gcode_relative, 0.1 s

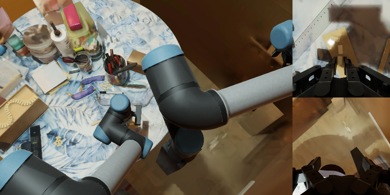R -15 -667 338, 0 0 -100, -79 61 0, 85. L 270 -95 27, 0 0 -100, -73 69 0, 15. Camera -21 18 1106, 29 -24 -93, -64 -77 0

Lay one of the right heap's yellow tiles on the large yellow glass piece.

T2 G91 G1 X0.1 Y-0.1 Z2.5
